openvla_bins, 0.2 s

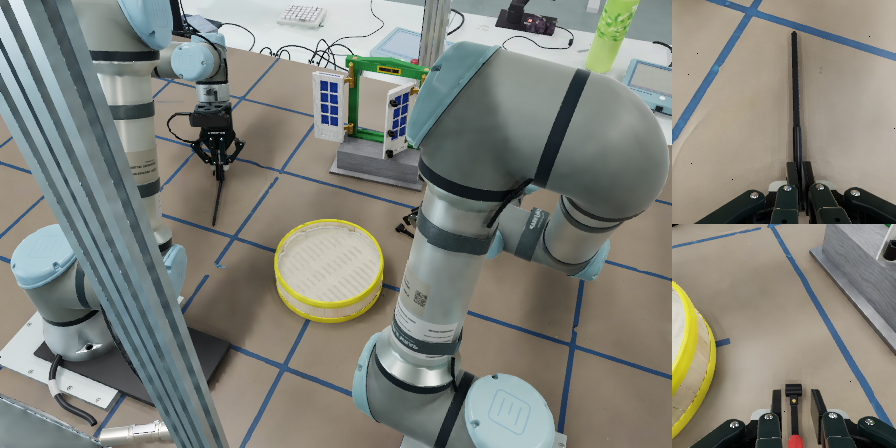R 166 -17 1197, -49 22 85, 66 -55 52, 26. L -279 -119 1355, 1 95 31, -100 2 -1, 7. Camera 928, 0 -68 -73

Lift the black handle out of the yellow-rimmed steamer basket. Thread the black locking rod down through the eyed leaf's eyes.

128 132 132 129 127 129 73 128 128 128 128 128 128 1
